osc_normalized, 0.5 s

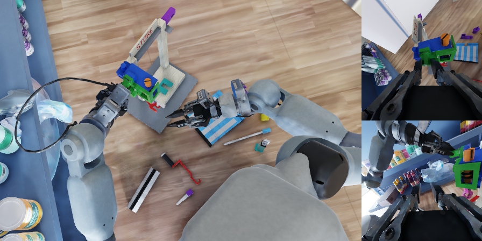R 343 -143 399, 54 82 -17, 76 -56 -33, 29. L 517 -119 426, 38 -66 -64, -91 -17 -37, 22. Camera 116 44 1433, 19 -20 -96, -72 -69 0

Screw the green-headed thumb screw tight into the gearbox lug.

[0.000, 0.000, 0.000, 0.000, 0.000, 0.000, 0.43, -0.017, -0.007, -0.014, 0.100, -0.554, -0.011, 1.00]
